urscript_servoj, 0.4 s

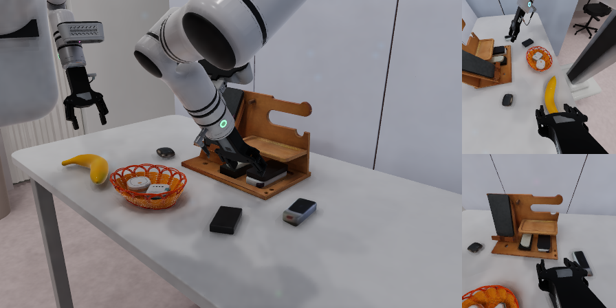R joints 24 93 -148 -107 -3 62 77, 381 -166 80, 63 9 -77, 14 -99 0, 59. L joints -21 -81 99 80 99 90 -92, 272 246 118, -7 -42 -91, -99 17 0, 61. Camera -152 -612 371, 69 63 -35, 67 -74 0
servoj([0.4206, 1.6150, -2.5826, -1.8635, -0.0455, 1.0877, 1.3511]) # right
rq_move(11) # right
servoj([-0.3607, -1.4056, 1.7282, 1.3901, 1.7304, 1.5723, -1.6073]) # left
rq_move(4) # left

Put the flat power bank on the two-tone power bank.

servoj([0.5625, 1.7418, -2.4993, -1.7311, 0.0178, 1.1916, 1.3690]) # right
rq_move(7) # right
rq_move(0) # left
